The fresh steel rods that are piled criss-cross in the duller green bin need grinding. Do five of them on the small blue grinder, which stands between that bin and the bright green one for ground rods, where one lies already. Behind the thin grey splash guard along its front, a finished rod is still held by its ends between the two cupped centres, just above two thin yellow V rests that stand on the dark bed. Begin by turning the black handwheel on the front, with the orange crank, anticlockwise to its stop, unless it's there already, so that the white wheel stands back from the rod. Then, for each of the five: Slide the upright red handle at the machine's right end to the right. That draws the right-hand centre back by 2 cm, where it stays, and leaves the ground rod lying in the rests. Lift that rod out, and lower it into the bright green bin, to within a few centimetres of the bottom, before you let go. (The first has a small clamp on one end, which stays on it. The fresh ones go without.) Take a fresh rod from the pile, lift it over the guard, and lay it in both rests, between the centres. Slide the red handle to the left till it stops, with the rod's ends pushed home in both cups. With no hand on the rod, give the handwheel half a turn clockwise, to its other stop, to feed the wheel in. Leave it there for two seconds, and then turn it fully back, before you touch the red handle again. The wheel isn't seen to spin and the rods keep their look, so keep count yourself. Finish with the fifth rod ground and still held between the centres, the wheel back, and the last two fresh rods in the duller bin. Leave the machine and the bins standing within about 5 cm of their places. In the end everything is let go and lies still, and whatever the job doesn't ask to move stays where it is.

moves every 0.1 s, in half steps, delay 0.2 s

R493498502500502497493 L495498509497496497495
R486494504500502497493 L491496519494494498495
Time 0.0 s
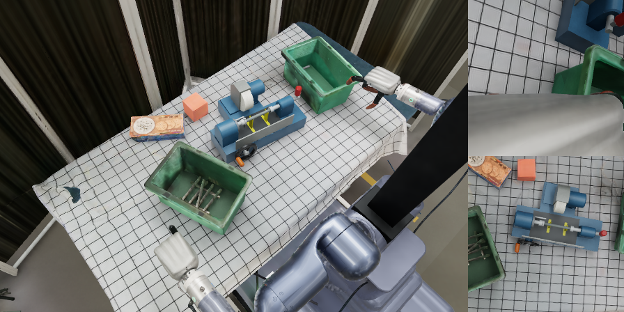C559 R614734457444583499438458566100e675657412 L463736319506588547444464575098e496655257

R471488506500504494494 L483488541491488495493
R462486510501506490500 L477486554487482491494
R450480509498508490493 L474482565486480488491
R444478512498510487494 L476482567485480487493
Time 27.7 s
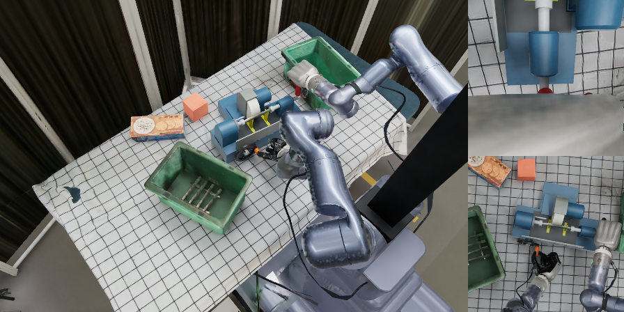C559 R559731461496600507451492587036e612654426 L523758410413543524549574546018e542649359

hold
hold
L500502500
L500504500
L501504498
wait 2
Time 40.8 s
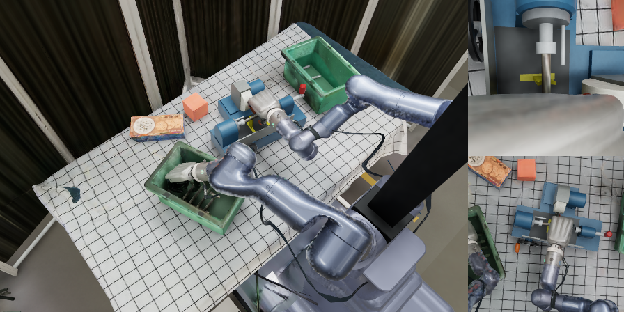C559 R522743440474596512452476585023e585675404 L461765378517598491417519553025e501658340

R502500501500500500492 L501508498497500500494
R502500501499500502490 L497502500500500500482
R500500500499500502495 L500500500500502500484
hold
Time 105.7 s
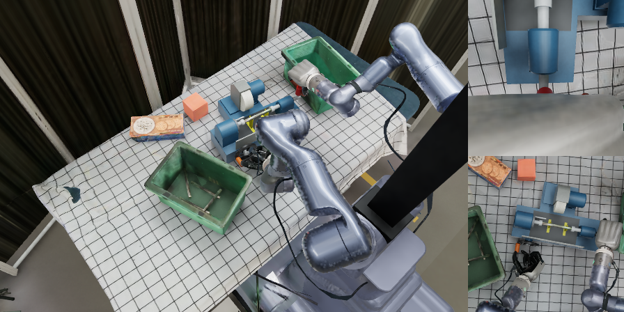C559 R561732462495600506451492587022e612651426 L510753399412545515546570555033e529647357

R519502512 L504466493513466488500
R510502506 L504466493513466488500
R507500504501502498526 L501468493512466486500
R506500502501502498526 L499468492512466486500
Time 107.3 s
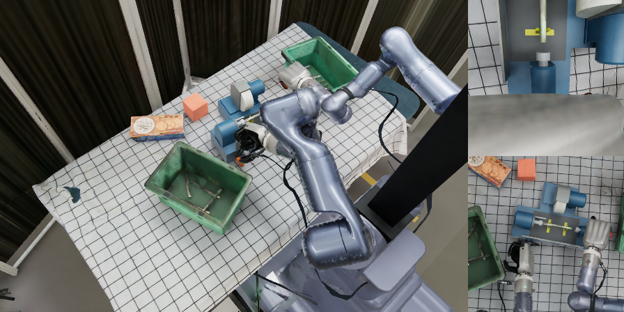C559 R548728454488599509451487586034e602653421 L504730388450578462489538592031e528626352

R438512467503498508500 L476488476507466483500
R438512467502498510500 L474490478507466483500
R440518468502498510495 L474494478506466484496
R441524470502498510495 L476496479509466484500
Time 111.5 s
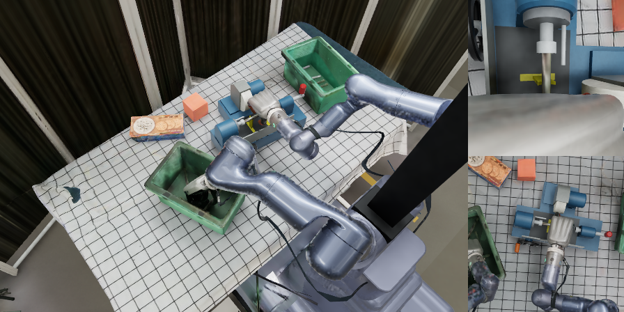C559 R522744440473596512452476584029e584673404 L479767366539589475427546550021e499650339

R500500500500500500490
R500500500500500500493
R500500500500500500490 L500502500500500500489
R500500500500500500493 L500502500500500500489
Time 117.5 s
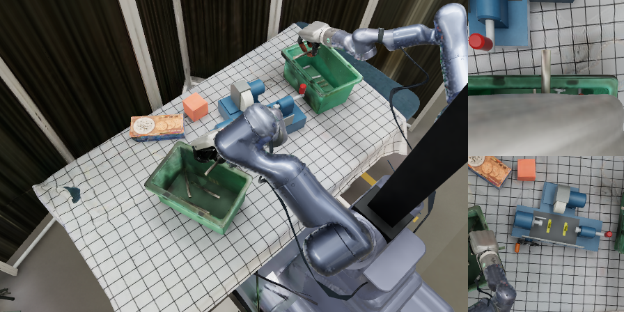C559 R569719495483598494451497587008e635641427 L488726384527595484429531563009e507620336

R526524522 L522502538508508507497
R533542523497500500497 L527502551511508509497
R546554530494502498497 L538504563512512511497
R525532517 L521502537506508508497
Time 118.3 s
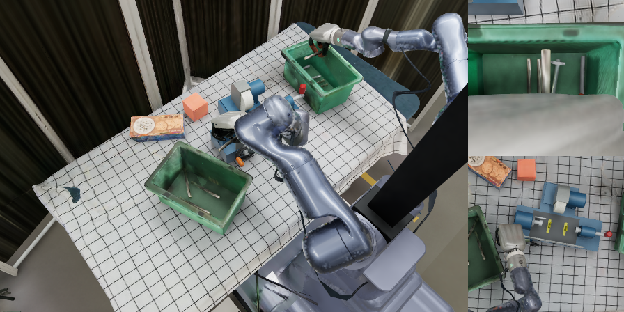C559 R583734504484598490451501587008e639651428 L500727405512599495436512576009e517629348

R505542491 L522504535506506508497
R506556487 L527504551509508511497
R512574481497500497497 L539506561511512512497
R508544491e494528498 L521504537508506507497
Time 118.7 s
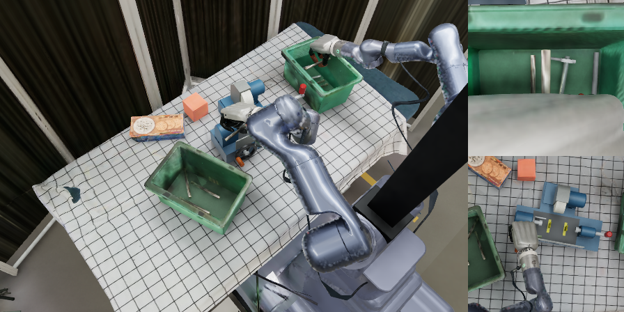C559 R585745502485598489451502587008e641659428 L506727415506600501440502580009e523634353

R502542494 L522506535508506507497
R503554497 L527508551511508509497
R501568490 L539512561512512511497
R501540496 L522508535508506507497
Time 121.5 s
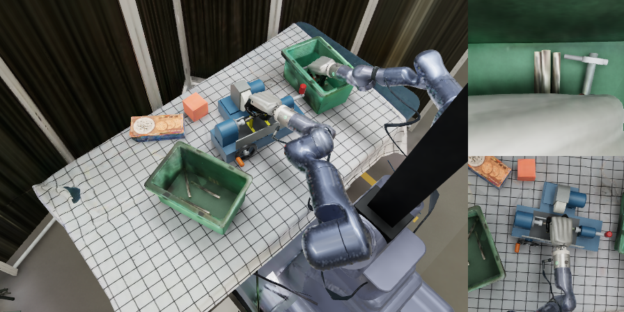C559 R586764500486598489451503587014e639677425 L522743441491598520454478586017e546667358

hold
hold
hold
R502490494497500500500 L503486497499502502500
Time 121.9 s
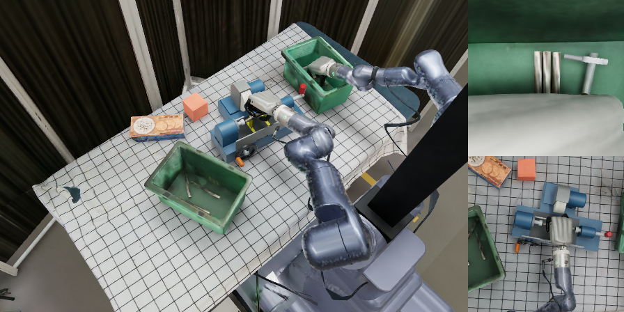C559 R586764500486598489451503587020e640676425 L521742441491598520454478586024e545665358

R505480488 L502470494496504505500
R507456483497500495500 L501462490492512509500
R511440475495500493500 L505466483487518515500
R508452485 L503478487489514512500
R501456490498502493506 L505484488491514511500
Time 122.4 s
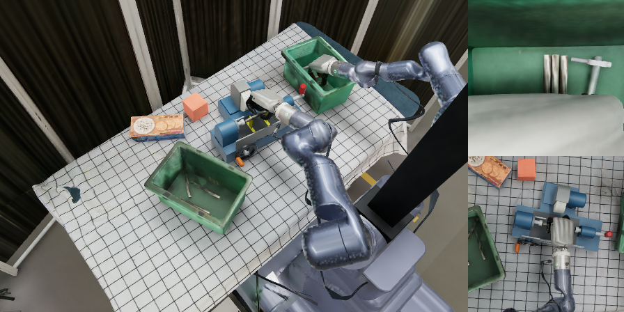C559 R587756496488598486451507587020e641668427 L522737438486598514462482591024e543659359

R491444486497502492506 L505488483488518514500
R485434490500500494505 L506488484488516514500
R489440488501502493506 L505490483488516514500
R485438484499502492506 L507490483485518514500
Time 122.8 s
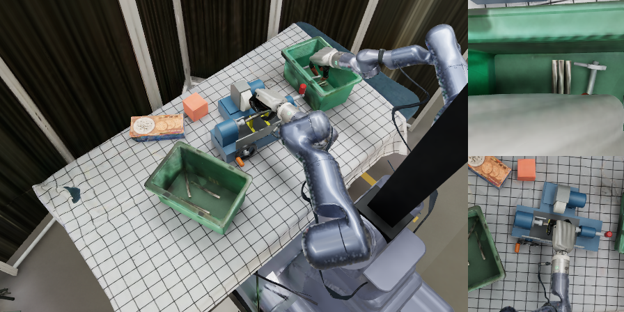C559 R585745494492599485452510587023e639655428 L523734435478597508474486595024e541652359

R482440484500500494505 L506492484487518512500
R479448476504500495507 L506492484489518512505
R474454463507500495506e475460492 L504494480487518515505
R469460459505500497505 L506494481488516514500
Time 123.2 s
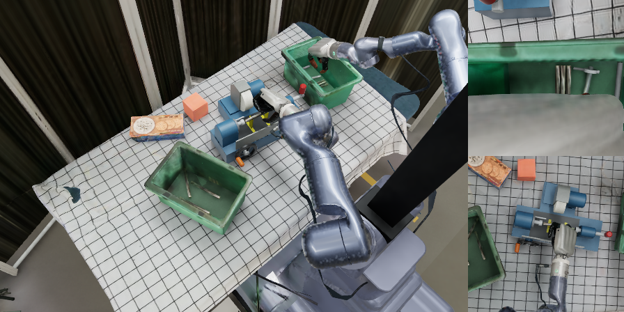C559 R581733490497599486453511588027e635644428 L525733431470595502487494599025e540647359

R472472456510500498506 L503496481488518514500
R470482447513500501506 L503498479485520514500
R467486447511496499505 L502498480487518512500
R465488446511496499506 L500498482488518514500
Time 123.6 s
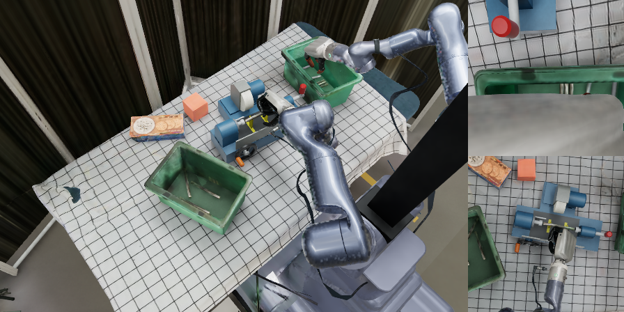C559 R574727481497600493454505588031e629640427 L525733427460592497501503600026e540642359

R464492441514498502506 L500502479487518515500
R464496444511496502505 L502502480488518514500
R471514451510496501505 L498504475487522515505e487490497
R471532454511498502505 L496508468484526518505e487488497
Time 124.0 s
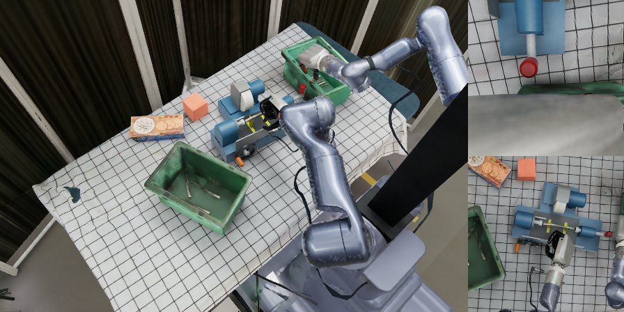C559 R567725469496600502452496588034e622644427 L526733422451587495513513598026e540639358

R484540467507498498500 L493514465483526520500
R496534486 L492512466483526520500
R503516500501502498485 L491514468483528520500
R501508498498500499485 L490516470484528521500
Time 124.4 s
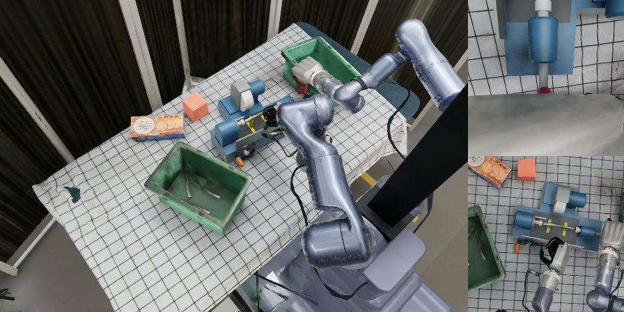C559 R563731463495600507451491587035e615650426 L525735416438578496528527592028e538637358

R502502501500500500486 L487522470484526521505
R503502500500500500492 L484526470483528522505
R503502500500500500492 L481532470482528521500
R501502498500500500492 L478534473483528520500
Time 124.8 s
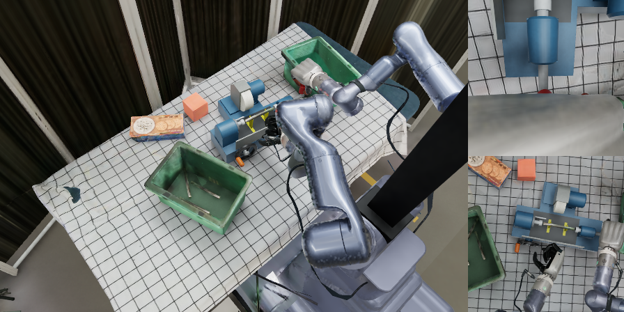C559 R563732463495600507451491587022e614652426 L522739410426567502541543581030e538637357

R494502495500500500492 L474536475484528521500
R487502491 L473540473484528521500
R479500487 L473540476484526521505
R475500486 L473538479486526522505
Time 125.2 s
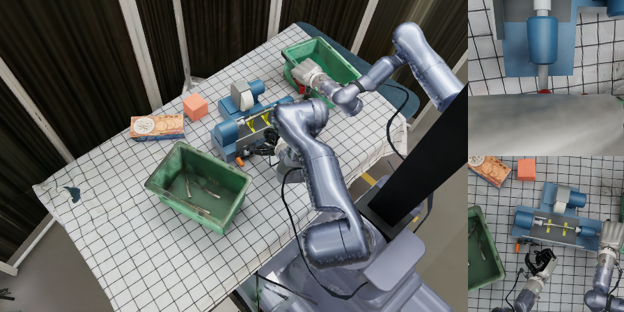C559 R562732463495600508451491587022e613652426 L518746405419557509547557567030e536640358

R478502486 L472534483487524518505
R481502488 L472530489489518512500
R485500490 L476522495494512510500
R487500491 L481518494495510509500
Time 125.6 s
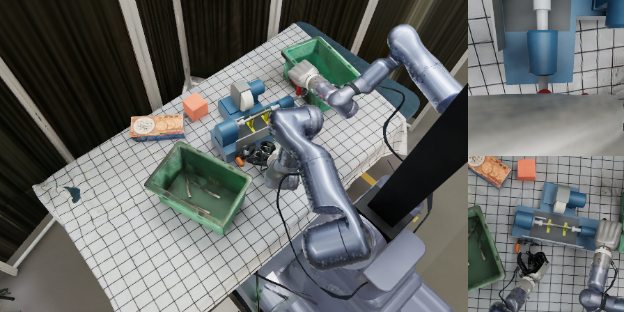C559 R559732461496600508451491587022e610653425 L512754401414546520550570551033e534646358

R488502492 L490512496496506505500
R488502492 L490508499
R488500492 L490506502
R488500492 L486508501
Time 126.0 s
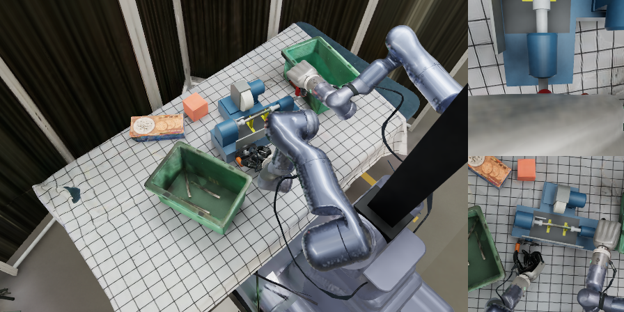C559 R559732461496600508452491587022e609653425 L510756400413544523549573547033e533648358

R488502492 L487508502499502502500
R488502492 L489508501
R488500492 L489508501
R488500492 L493504499
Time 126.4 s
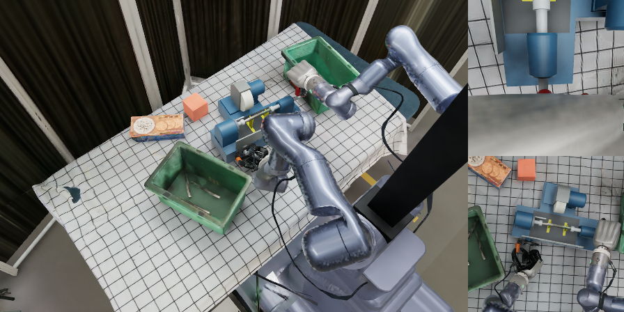C559 R559732461496600508452491587022e609653425 L507758401413543523549574546033e531650358

R488502492 L497502500
R490500494
R488500492
R488500492
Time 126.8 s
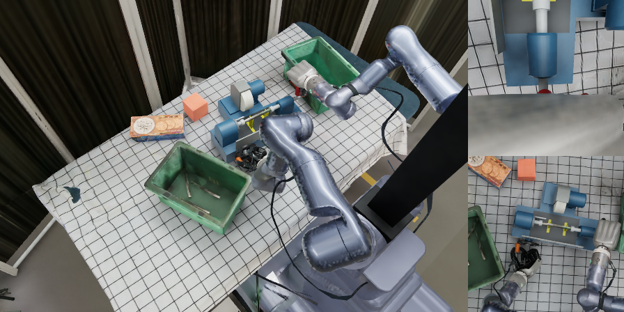C559 R559732461496600508452491587022e609653425 L506758401413543523549574546033e530650358

R488500492
R490500494
R488500492
R488500492
R498500499499498502526 L500498500500500500484
R507500504499498502526 L500498500500500500484
R507500504499498502513 L500498500500500500485
R509500505500500500505 L500498500500500500492
R504500501 L500498500500500500493
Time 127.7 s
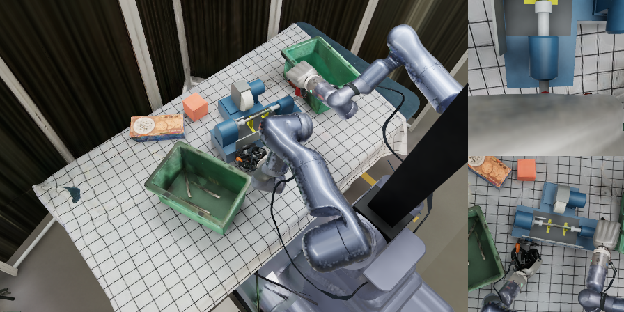C559 R559732461495600507451491587035e610653425 L506758401413543523549574546018e530650358

R506500502 L500498500500500500494
R505500504 L502488501500500500488
R503500503 L504480501500500500488
L507474504500500500488
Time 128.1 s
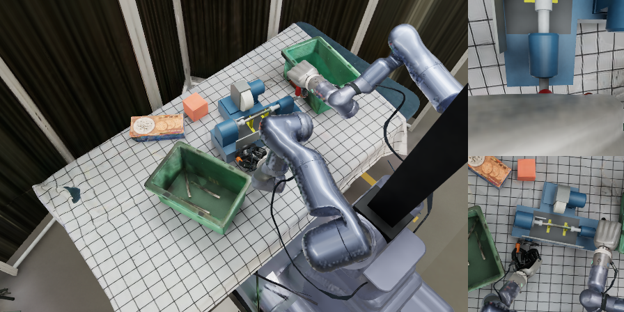C559 R559732461495600507451491587035e611653425 L506757401413543523549574546018e531649358

L513470506
L520472510
L525474514
L531482516
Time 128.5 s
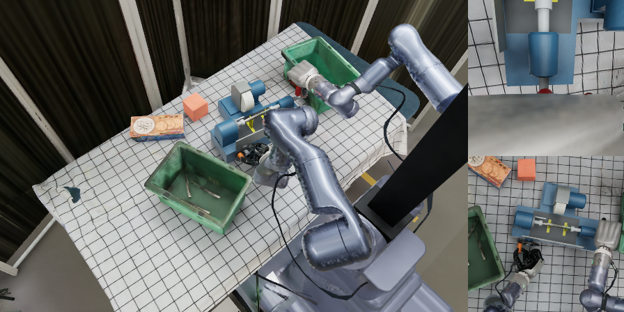C559 R559732461495600507451491587035e611653425 L509752402413543524549574546018e533644358

L535488520
L538498520
L540506522
L538518520
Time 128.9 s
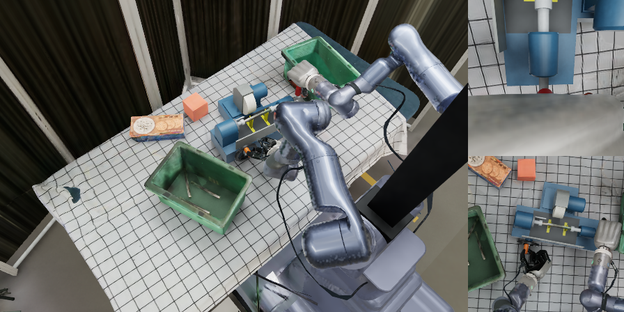C559 R559732461495600507451491587036e611653425 L515749406413543523548574546018e539641358

L531522516
L516516509
L512516505
L510518504
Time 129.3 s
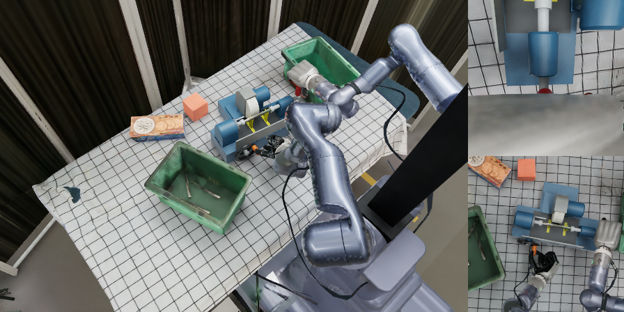C559 R559732461495600507451491587036e611653425 L521752409413543523549574546018e544644359

L507518504
L506514502
L504514501
L503514500
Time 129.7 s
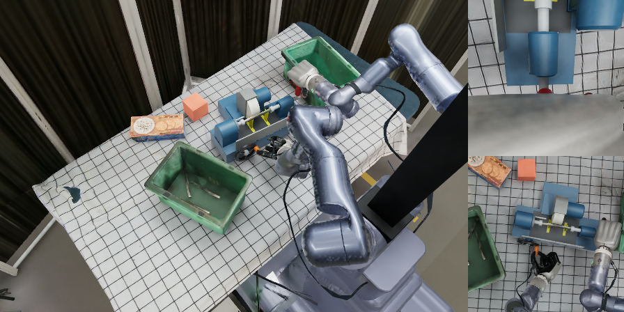C559 R559732461495600507451491587036e611653425 L522755410413543523549574546018e545647360

L503514500
L502514501
L500510500
L500506500
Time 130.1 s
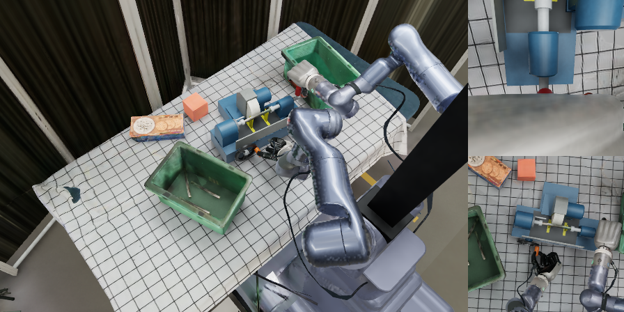C559 R559732461495600507451491587036e611653425 L523758410413543523549574546018e546649360

hold
hold
hold
hold
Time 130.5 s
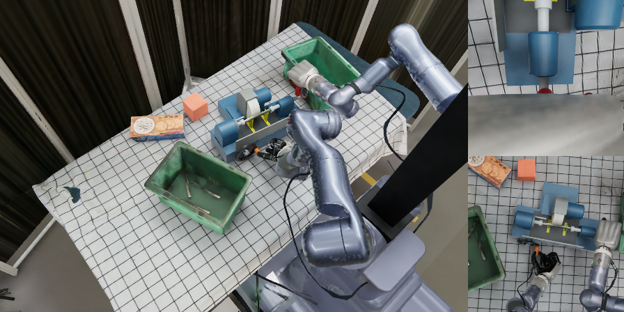C559 R559732461495600507451491587036e611653425 L523759410413543523549574546018e546650360

hold
hold
hold
hold
hold
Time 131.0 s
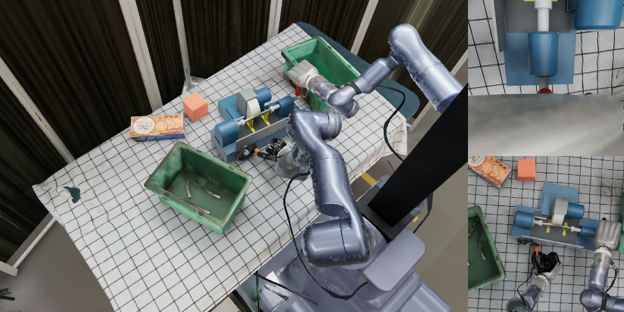C559 R559732461495600507451491587036e611653425 L523759410413543523549574546018e546650360

hold
hold
hold
hold
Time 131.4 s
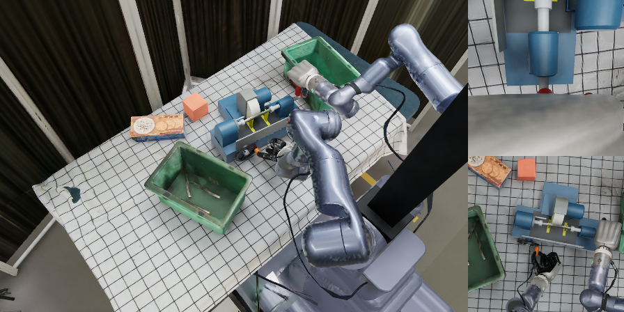C559 R559732461495600507451491587036e611653425 L523759410413543523549574546018e546650360

hold
hold
hold
hold
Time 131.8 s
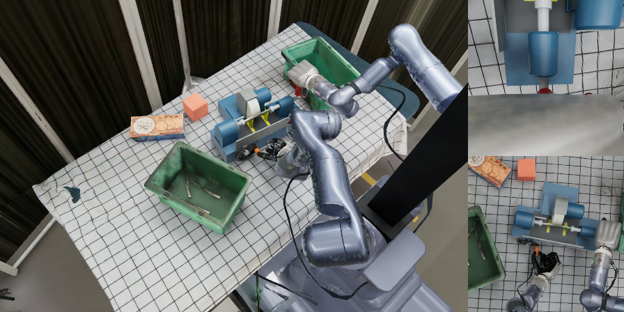C559 R559732461495600507451491587036e611653425 L523759410413543523549574546018e546650360

hold
hold
hold
hold
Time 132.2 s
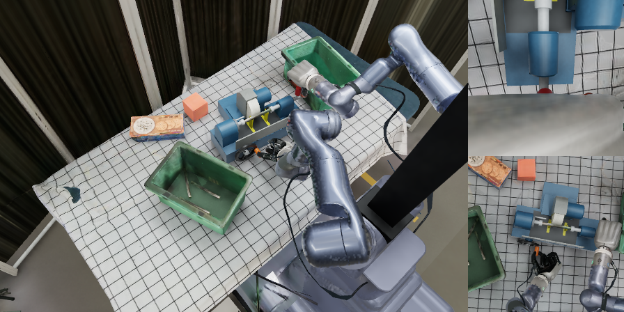C559 R559732461495600507451491587036e611653425 L523759410413543523549574546018e546650360

hold
L498488499
L497476497
L491470495
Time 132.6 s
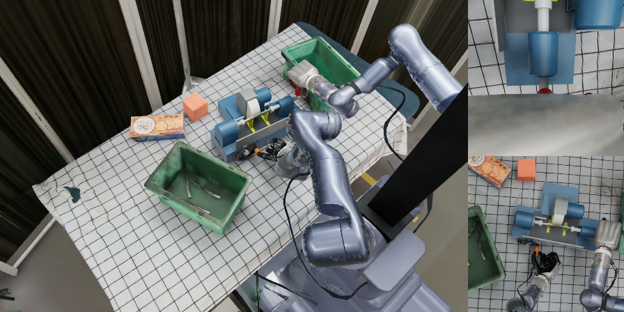C559 R559732461495600507451491587036e611653425 L523758410413543523549574546018e545649360

L488468492
L481470488
L475474486
L469482481
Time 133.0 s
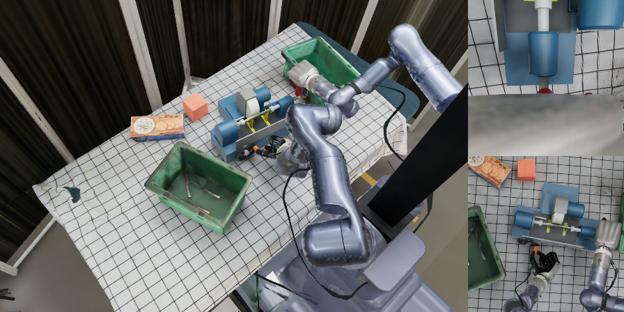C559 R559732461495600507451491587036e611653425 L520752409413543524549574546018e543644359

L465486480
L462498477
L462506477
L463516478
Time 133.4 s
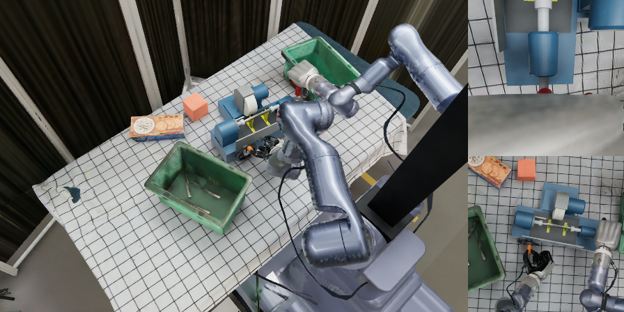C559 R559732461495600507451491587036e611653425 L515749406413543524549574546018e538641358

L468524482
L481518488
L490516494
L491518495
